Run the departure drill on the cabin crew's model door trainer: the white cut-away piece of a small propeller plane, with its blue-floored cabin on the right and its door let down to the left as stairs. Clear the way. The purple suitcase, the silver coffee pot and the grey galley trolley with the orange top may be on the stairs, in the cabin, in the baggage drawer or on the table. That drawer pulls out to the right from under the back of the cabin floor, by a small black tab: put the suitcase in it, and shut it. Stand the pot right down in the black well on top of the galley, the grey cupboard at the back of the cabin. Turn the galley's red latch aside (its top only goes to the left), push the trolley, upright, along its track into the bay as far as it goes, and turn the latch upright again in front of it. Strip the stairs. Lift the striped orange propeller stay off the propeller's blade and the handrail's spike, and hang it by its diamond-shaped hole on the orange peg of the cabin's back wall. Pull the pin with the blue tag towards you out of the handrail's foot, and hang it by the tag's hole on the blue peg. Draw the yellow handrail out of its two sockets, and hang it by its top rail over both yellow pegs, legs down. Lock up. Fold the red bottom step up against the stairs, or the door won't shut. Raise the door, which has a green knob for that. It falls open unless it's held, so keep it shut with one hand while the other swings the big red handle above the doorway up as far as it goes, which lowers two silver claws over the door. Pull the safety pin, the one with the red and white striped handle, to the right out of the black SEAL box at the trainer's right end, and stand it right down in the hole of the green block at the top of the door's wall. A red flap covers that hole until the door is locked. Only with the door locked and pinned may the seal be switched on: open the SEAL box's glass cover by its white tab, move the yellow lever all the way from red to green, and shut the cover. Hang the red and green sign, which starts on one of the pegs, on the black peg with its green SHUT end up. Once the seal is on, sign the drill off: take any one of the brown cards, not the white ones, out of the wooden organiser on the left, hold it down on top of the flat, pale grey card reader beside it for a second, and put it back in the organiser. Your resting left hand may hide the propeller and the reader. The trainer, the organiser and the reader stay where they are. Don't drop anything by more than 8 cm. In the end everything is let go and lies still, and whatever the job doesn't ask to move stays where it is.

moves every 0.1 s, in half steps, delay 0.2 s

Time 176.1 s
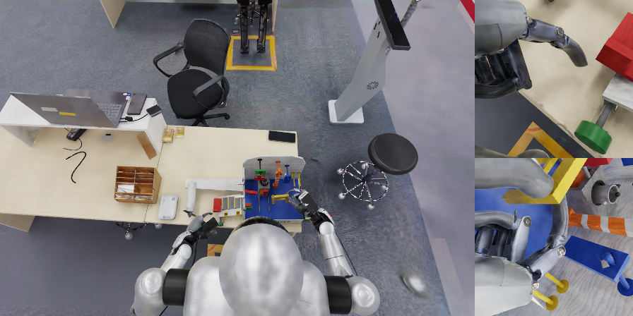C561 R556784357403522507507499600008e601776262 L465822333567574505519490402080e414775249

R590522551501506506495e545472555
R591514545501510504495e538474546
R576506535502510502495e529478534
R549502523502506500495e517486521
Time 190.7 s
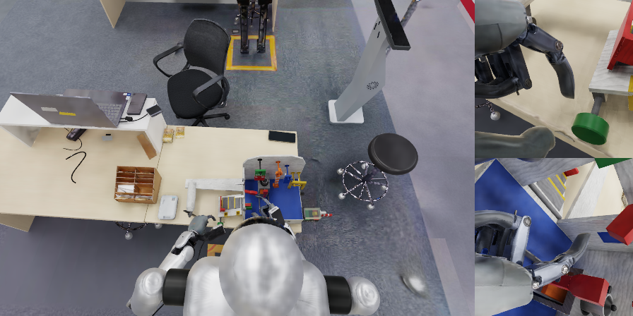C561 R516790344401501513513500599070e569779254 L466822333549587512501513401034e411775252

L508510501
L508508501
L508506501
L510502499
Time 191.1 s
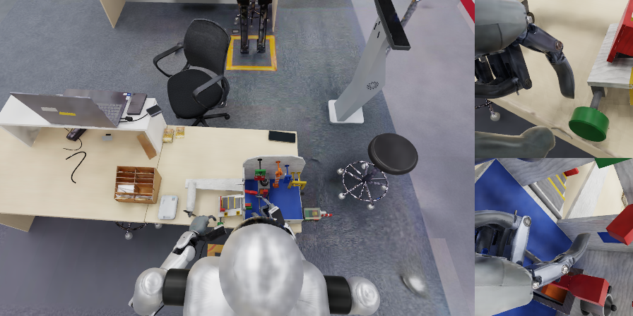C561 R516790344401501513513500599070e569779254 L467825334549587512501513401034e413775252

L510502499
L510502499
L510502499
L512502500
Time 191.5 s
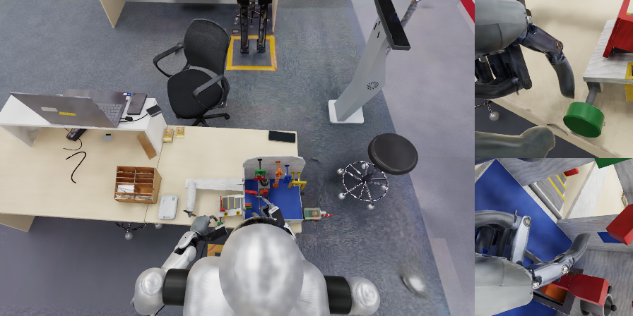C561 R516790344401501513513500599070e569779254 L469826334549587512501513401034e414776253

L512502500
L512500502
L510502499
L510502499
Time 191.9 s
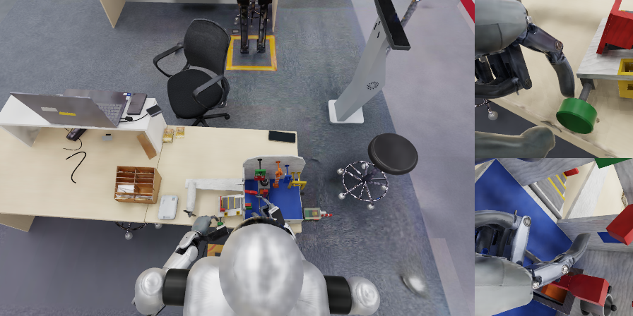C561 R516790344401501513513500599070e569779254 L470826334549587512501513401034e415776253

L508502499
L508500501500498500495
L506498503500498500495
L508498503500500498492
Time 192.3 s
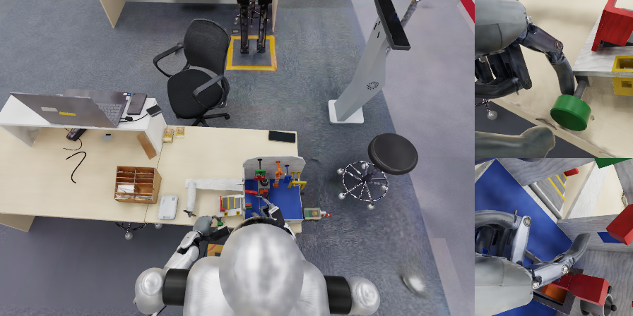C561 R516790344401501513513500599070e569779254 L471827334548587512501513401033e416777254

L506498503500502498492
L506498501500500500492
L504500501500500500492
L504500499500502500492
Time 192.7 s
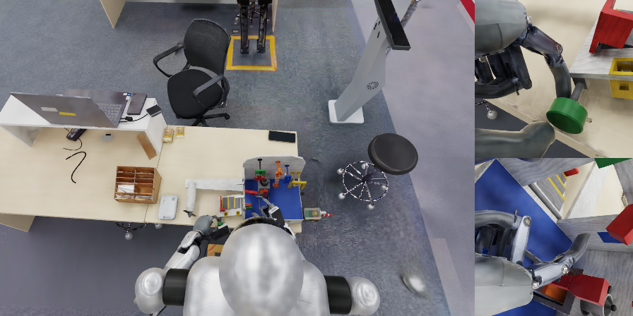C561 R516790344401501513513500599070e569779254 L471827335549587512502513401019e416777254

L504498499500502500493
L504498499500500500495
L504500499500500498495
L502498498502500498495
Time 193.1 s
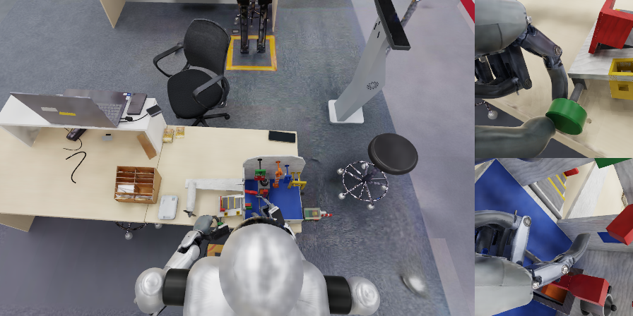C561 R516790344401501513513500599070e569779254 L471827335548587512501513401014e416777254

L502498498502500500495
L502500498500500500506
hold
hold
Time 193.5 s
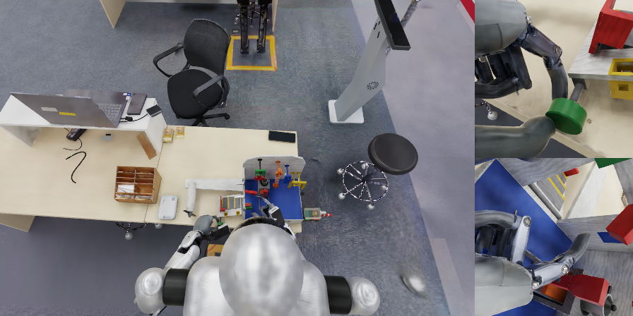C561 R516790344401501513513500599070e569779254 L471827335548587513502513401014e416777254

L494470499501502496500
L486438498
L488422500501502494500
L496420499501500492500
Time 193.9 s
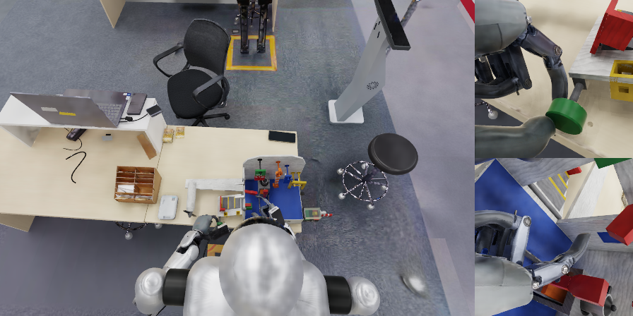C561 R516790344401501513513500599070e569779254 L470821335549586512502513401014e414776253

L508420499501500492500
L516420500503502494500
L526424500503502494500
L535426499501500492500
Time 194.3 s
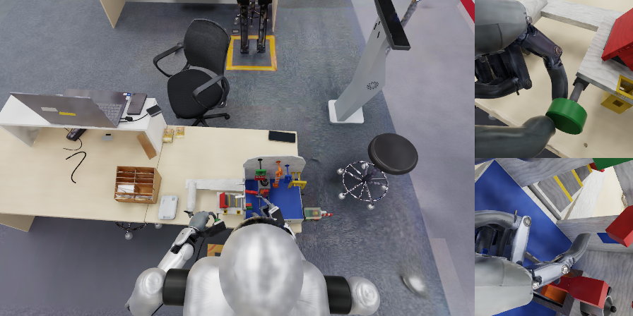C561 R516790344401501513513500599070e569779254 L470806335553584512502512401014e410774251

L544434500501500492500
L551442499
L557452500501500496500
L563456499499502494500e573520498
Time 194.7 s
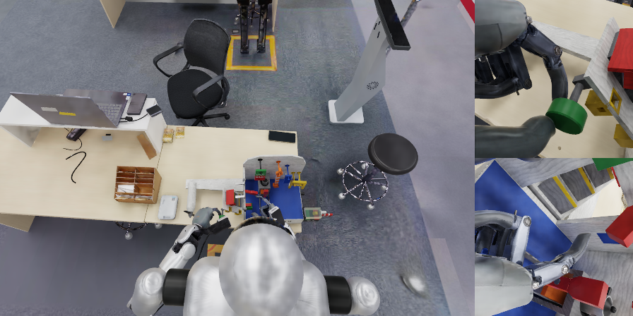C561 R516790344401501513513500599070e569779254 L479792334556582512503513401014e414776251

L546474500e568514489
L526488500
L514496500
L514496500500498498500
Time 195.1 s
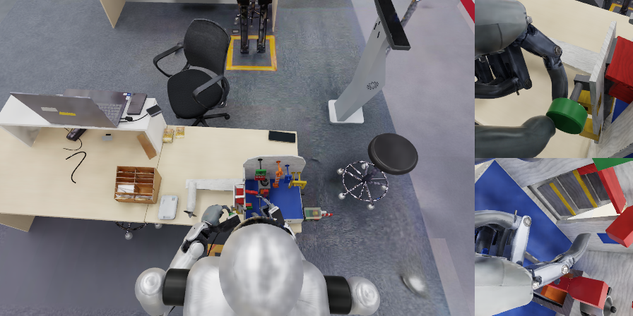C561 R516790344401501513513500599070e569779254 L488786334559580512502513401014e425778251

L514496500e539502483
L512498500e543502480
L510498499
L508498501
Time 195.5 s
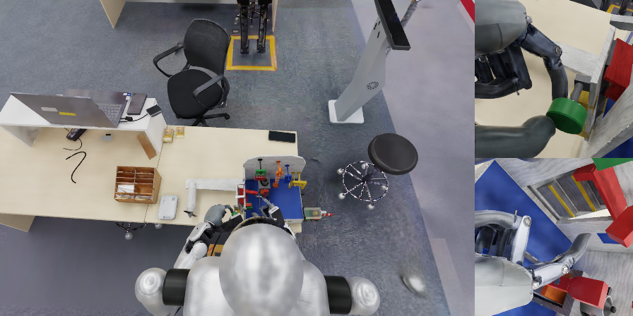C561 R516790344401501513513500599070e569779254 L491785334559580512502513401014e429779250

L506498501
L506500499e528498488
L508498499e532498484
L506498501
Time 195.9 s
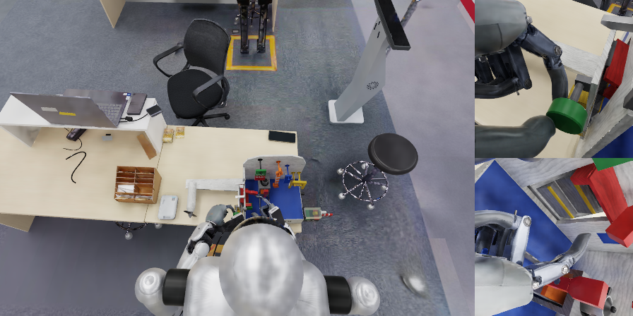C561 R516790344401501513513500599070e569779254 L493784334559580512502513401014e433779249

L506498501500500498500
L506498501
L508498499
L508500499e517498494
